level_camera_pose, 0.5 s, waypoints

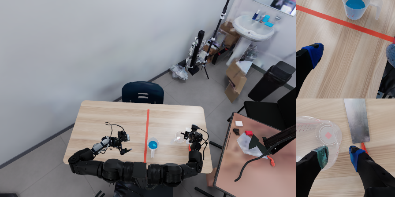R 331 1255 430, -8 95 30, 94 17 -29, 29. L -126 1154 352, 68 71 19, 26 0 -96, 90. Camera 1354, 1 84 54, 100 -1 0
R583814358492595530594517471029 L469789338568571519526500404090

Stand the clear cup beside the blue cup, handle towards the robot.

R582819358492595530594517471030
